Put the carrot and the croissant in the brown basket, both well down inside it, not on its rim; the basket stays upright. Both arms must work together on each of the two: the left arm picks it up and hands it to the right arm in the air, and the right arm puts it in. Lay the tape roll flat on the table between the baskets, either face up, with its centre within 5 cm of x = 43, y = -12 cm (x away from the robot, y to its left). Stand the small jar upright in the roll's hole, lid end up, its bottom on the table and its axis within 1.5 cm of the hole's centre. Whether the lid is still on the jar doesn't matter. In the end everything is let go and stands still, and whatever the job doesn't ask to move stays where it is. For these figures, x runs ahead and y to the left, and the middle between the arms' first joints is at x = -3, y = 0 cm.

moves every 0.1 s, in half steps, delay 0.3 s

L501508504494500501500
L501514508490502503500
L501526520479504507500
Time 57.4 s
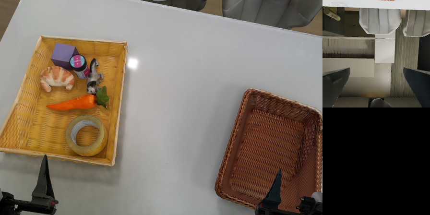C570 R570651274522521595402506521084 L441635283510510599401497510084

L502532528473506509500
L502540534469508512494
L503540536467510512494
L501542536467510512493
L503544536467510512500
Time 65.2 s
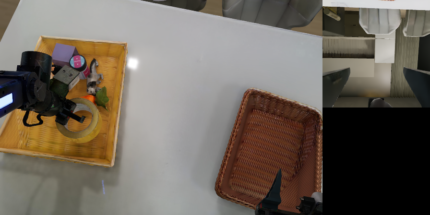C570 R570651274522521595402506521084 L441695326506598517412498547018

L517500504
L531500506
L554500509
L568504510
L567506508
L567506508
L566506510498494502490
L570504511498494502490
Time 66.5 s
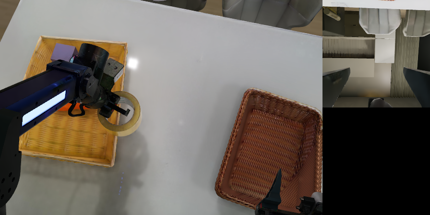C570 R570651274522521595402506521084 L468694331508598517412498548018

L545506506
L548506512498494502490
L568506513
L549506504
L547506504
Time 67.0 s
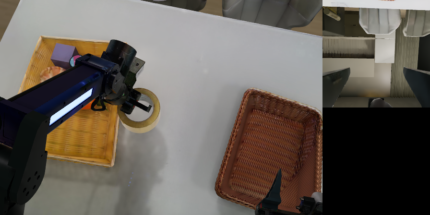C570 R570651274522521595402506521084 L481694334507598517413498549018

L548506512499494504490
L566506514501496504490
L547506504
L545512502
L550516512501494504490
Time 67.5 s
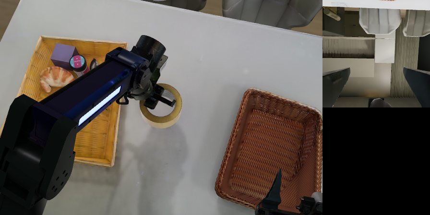C570 R570651274522521595402506521084 L496694337508598517412499548018

L562518514502494504490
L549542506
L531562502
L508560503
L497554506
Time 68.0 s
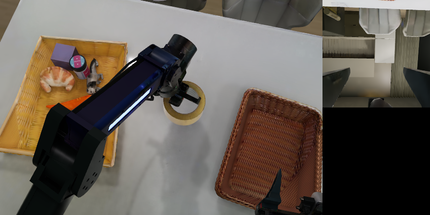C570 R570651274522521595402506521084 L513697339508598518413498549018

L497542508
L499542508
L497538506
L497532506
L497526506
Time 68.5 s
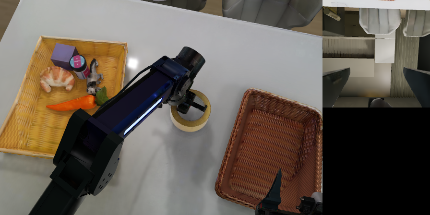C570 R570651274522521595402506521084 L514708338507598516412498548018

L497522508
L497520508
L497522506
L497518506
L497514506
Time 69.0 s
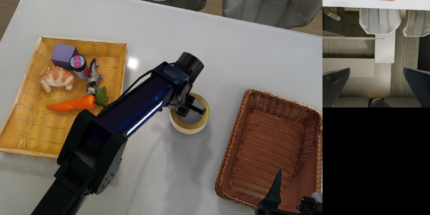C570 R570651274522521595402506521084 L514714338507598516412498548018

L497512506
L497510506
L495508507
L495506507
L497506506
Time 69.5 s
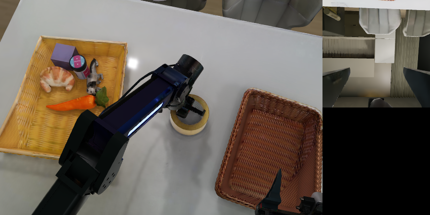C570 R570651274522521595402506521084 L514716338507598516412498548018

L497506504
L498504502
hold
hold
hold
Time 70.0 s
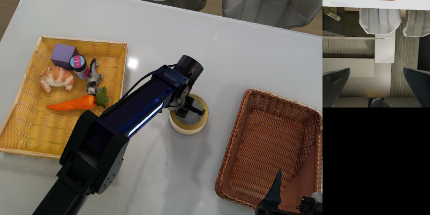C570 R570651274522521595402506521084 L514716339506598517412497547018

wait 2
L500500500500500500523
L500500500498500500523
L500500500498500500518
L493506493
L491512491
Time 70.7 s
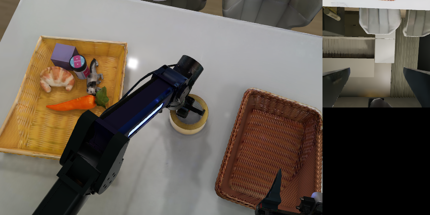C570 R570651274522521595402506521084 L514716340507598518412497547029

L495506495
hold
L498476496
L495452491
L482414488502504498500
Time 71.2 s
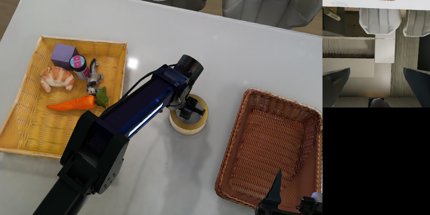C570 R570651274522521595402506521084 L514717339506598517412497547039

L474388485504508498500
L453418496504516499500
L436458504502524500500
L422486504500528502500
L448490505500522502500
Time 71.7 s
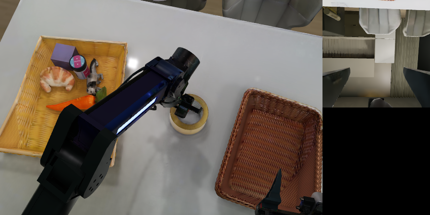C570 R570651274522521595402506521084 L510701336507598516413498549039

L457486510504524499506
L448490507504528499506
L432492505502532500500
L445492511502522500500
L451492508502524500500
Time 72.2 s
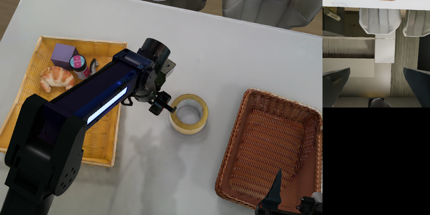C570 R570651274522521595402506521084 L494698335508599513424497565043

L446494505502528498500
L432492505502532500500
L447492509502524500500
L450492506502526500506
L446492501500530498506
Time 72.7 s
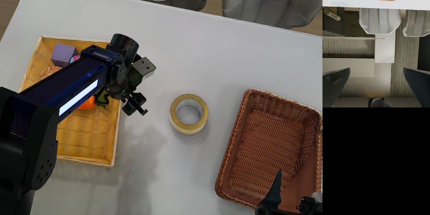C570 R570651274522521595402506521084 L480698336509599512435497576044

L430492503498532500500
L446494503500522500500
L452494500500524500500
L448492501500530498500
L430492503498532498500
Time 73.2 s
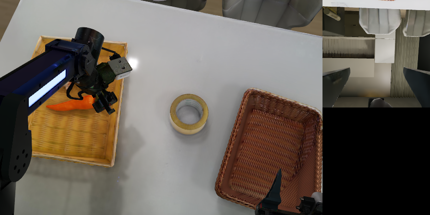C570 R570651274522521595402506521084 L465697338510599510449497586049

L446492503500524498500
L457496497498522498506
L465498494498524498506
L461498497498522498500
L464498499498518498500
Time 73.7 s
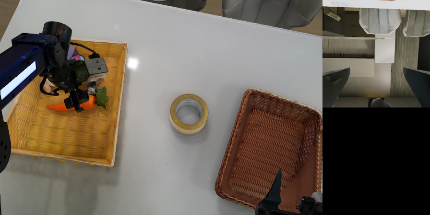C570 R570651274522521595402506521084 L451696339511599508465496593050

L475498497498516498500
L485498496498514498500
L487498496498510498500
L487498496498508496500
L487498496498508496500
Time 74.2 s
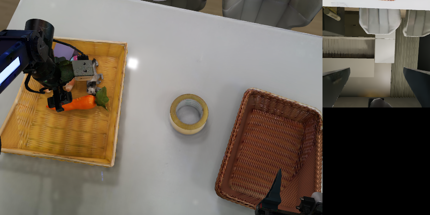C570 R570651274522521595402506521084 L442696339511599506477497597054

L489498495498508496500
L492498497500510498500
L498500496500508498500
hold
L504500498
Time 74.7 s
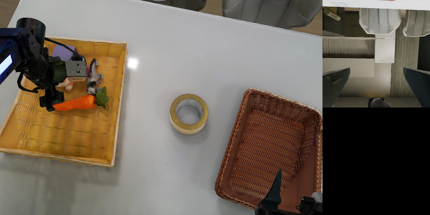C570 R570651274522521595402506521084 L438695338511599505482497598054

L504500498
L503500496
L504498498
L502500498
L502498498
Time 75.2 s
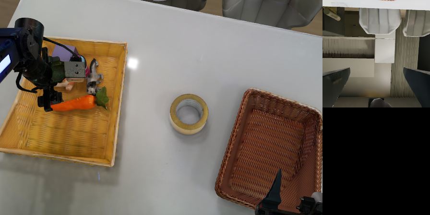C570 R570651274522521595402506521084 L437696338512599505484497599054

hold
hold
L504514498
L507530495
L512556498
L516572502
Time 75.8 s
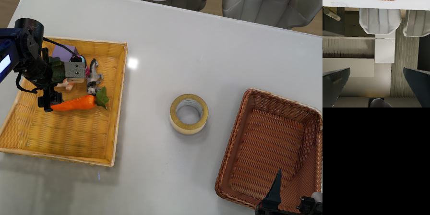C570 R570651274522521595402506521084 L438696338513599504485498599054

L512554502
L511552505
L511562509
L511552505
L509536505
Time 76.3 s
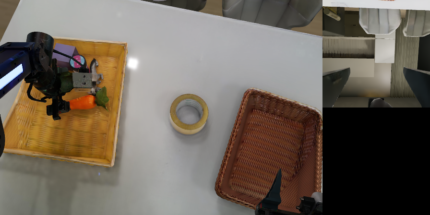C570 R570651274522521595402506521084 L440708337513599503486498599054

L507524509
L507522505
L506516501
L503506506500498500460
L502502504500498500460
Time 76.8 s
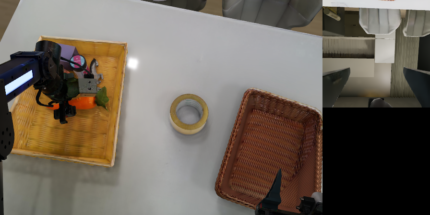C570 R570651274522521595402506521084 L441717337513599504486498599054

L502502500500498500469
L502502498500498500482
L502502500500498500483
L502500500500498500483
L502488500
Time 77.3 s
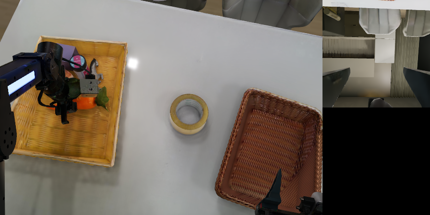C570 R570651274522521595402506521084 L441719338513599504485498599029

L500476500
L496444499
L494420501
L492408501
L490410497
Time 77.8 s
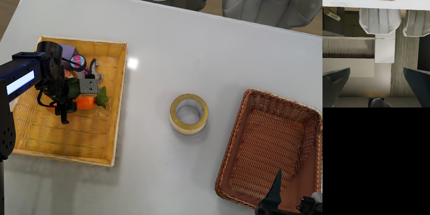C570 R570651274522521595402506521084 L442716337513599504484498599029

L489434495
L492452497
L496476499
L498490500
L496494502
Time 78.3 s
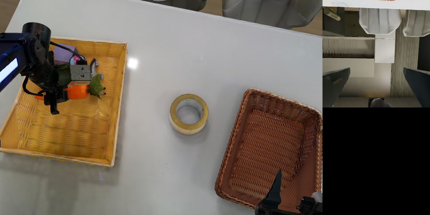C570 R570651274522521595402506521084 L440698337513599504483498599028

L496496502
L496496502
L497496504
L499496504
L498496502
hold
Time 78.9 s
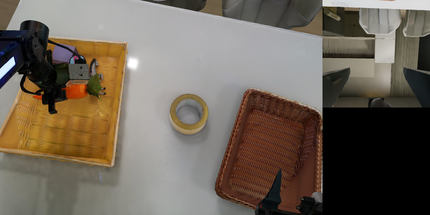C570 R570651274522521595402506521084 L440696337513599504484498599028

hold
hold
hold
R493502507498496502500 L510500497497498494490
R485506512499492504500 L520496495497498490490
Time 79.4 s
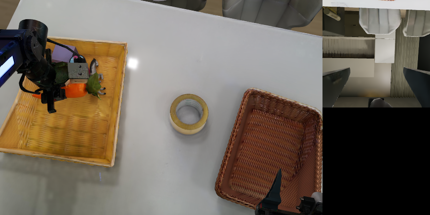C570 R570651274522521595402506521084 L440696337513599504484498599028

R467508526497480510500 L541492491495492478490
R452508538496472515500 L557490487494488470490
R442506548496466519500 L571486485491486463490
R438498552500464518500 L575484486491484461490
R438496552503464520500 L577484484491484461490
R438498550501464520500 L577484484491484461490
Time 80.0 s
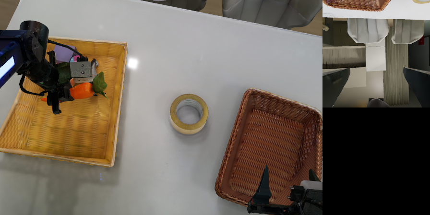C570 R564656279508530595400500508084 L447694336526596502480503598028

R438500550499464520500 L577482488493484461490
R436504549497464521500 L575480488493484461490
R435510545494464519500 L575480488493484461490
R437512544494464519500 L575480490493484459490
R437516542493464521500 L575480490493484459490
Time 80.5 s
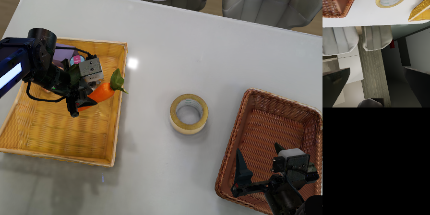C570 R552659291477534591403484481084 L462690332554584500471518594028

R437516540491462521500 L575480490493484461490
R436516538491462521500 L576478492493484461490
R436518538490462519500 L576476494493484461490
R436522536488464520500 L574476495493484459490
R438522536488464520500 L574474495495484458490
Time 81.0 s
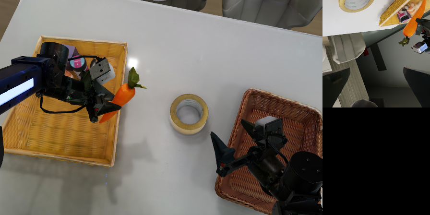C570 R539662303448534578415468457084 L477686328576564503468534588028

R442524532486464520500 L570474497495484460490
R447522527486468518500 L563472500495486464490
R460518515490474513500 L547476502498488472490
R467516510491480511500 L538484499497490478490
R471516510491482509500 L532486500498492482490
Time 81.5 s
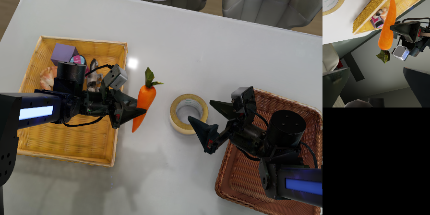C570 R525667315422528557438453438084 L494682325592537511470551581028

R473514509491484507500 L530488500500494484490
R479514507491486507500 L524490501500494486490
R484514502493488507500 L518492502500494488490
R486514500493490505500 L514494502501494492490
R486512500495490505500 L514494502501494494490
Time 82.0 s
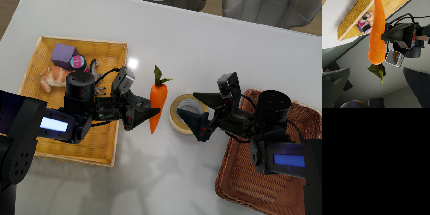C570 R520668320415525546448447433084 L500680324596525514474557578028

R486512502495490505500 L516494502499494494490
R486512502495490505500 L516496502499494492490
R490510499494494503500 L510498503501494494490
R493510495494496503500 L504498503501494496490
R497510494494498503500 L502496504
